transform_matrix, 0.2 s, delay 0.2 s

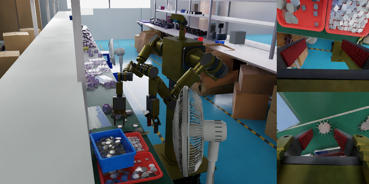R 496 39 25, 9 22 -97, -94 34 -1, 56. L 409 442 168, 0 2 -100, 2 -100 -2, 83. Camera 949 1676 891, -32 -88 -34, -94 34 0
right matrix: -0.327 -0.940 0.093 0.496 -0.914 0.340 0.222 0.039 -0.240 -0.012 -0.971 0.025; gripper: 0.056
left matrix: 1.000 0.018 -0.003 0.409 0.018 -1.000 0.020 0.442 -0.003 -0.020 -1.000 0.168; gripper: 0.083

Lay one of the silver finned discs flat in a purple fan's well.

right matrix: -0.330 -0.939 0.094 0.495 -0.915 0.343 0.214 0.038 -0.234 -0.016 -0.972 0.021; gripper: 0.058
left matrix: 1.000 0.018 -0.004 0.411 0.018 -1.000 0.020 0.443 -0.003 -0.020 -1.000 0.169
